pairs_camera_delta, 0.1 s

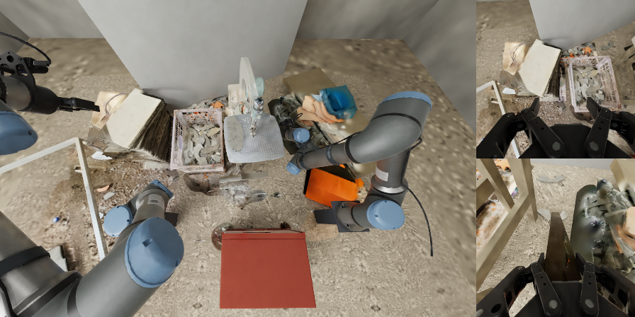R 304 -181 1065, -12 -19 97, 93 -37 4, 61. L -548 -178 522, -5 -14 99, 100 -2 5, 87. Camera 1154, 1 -39 -92

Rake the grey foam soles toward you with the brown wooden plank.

R: position x=+7 y=+38 z=-26 rotation rx=-2.5 ry=+1.0 rz=-0.5 grip=-40
